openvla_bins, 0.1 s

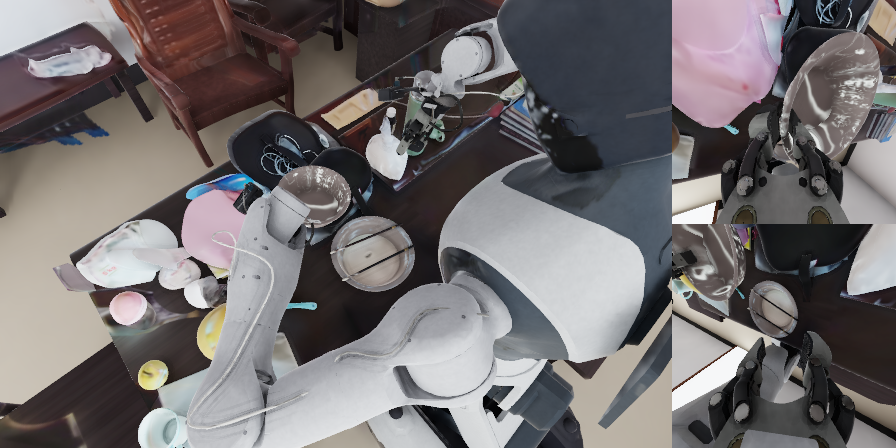R 173 -188 893, -40 62 67, 58 -40 71, 50. L -108 -13 887, -2 -2 100, 57 -82 0, 6. Camera 982, 0 -50 -87

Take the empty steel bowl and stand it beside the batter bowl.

128 128 128 128 128 128 105 139 125 129 127 132 134 0
